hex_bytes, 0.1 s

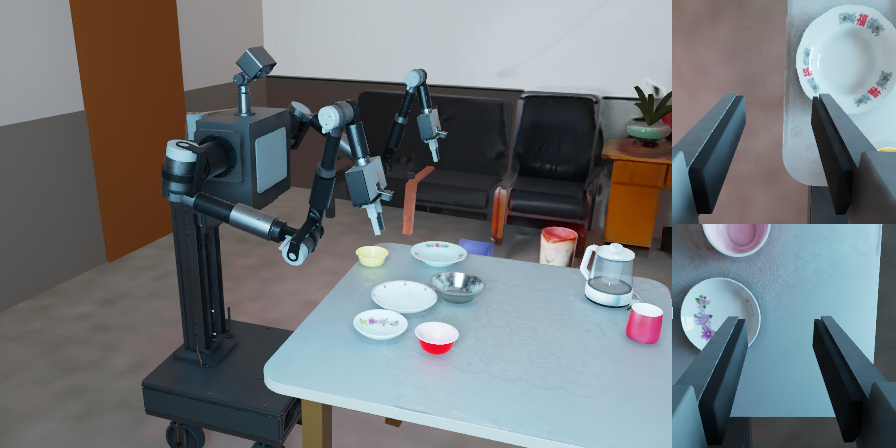R 106 518 1396, 25 96 -10, -34 0 -94, 26. L 361 522 2134, 24 97 -9, -33 -1 -94, 27. Base. Head 0 46. Camera 874, 0 34 94, 100 0 0

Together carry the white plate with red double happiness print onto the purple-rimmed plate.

800800800800800800ADE800800800800800800AEE83E803800800800
